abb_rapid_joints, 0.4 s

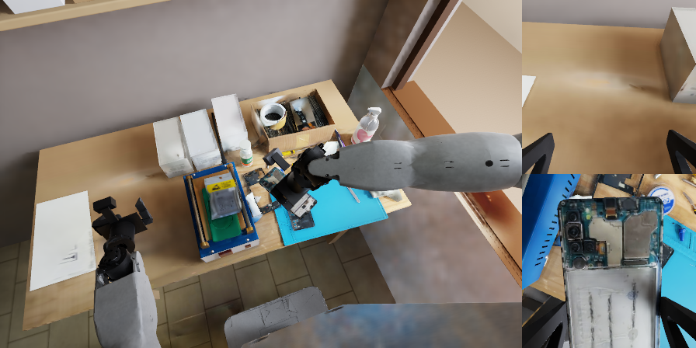R joints -46 -54 81 118 -112 -43 -59, 424 -118 175, 22 12 -97, 44 -90 -1, 73. L joints -15 8 7 -100 9 22 2, 549 338 122, 90 6 -44, 7 -100 0, 89. Torso joints -118. Base. Head -18 62. Camera 178 37 833, 43 -14 -89, -32 -95 -1
T_ROB_R: MoveAbsJ [-46.1,-53.7,81.4,118.5,-112.3,-42.7,-58.6], vmax, fine, tool0;
T_ROB_R: g_MoveTo 73.2;
T_ROB_L: MoveAbsJ [-15.0,8.1,7.4,-100.3,8.9,22.5,2.0], vmax, fine, tool0;
T_ROB_L: g_MoveTo 89.2;
Set_torso [-118.1];
Set_base [0.0,0.0,0.0];
Set_head [-18.2,62.3];

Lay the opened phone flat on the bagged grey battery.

T_ROB_R: MoveAbsJ [-58.1,-49.1,94.2,116.7,-118.8,-33.5,-58.9], vmax, fine, tool0;
T_ROB_R: g_MoveTo 60.6;
T_ROB_L: MoveAbsJ [-15.0,8.1,7.4,-100.2,8.9,22.3,2.0], vmax, fine, tool0;
Set_base [-0.1,-0.3,0.0];
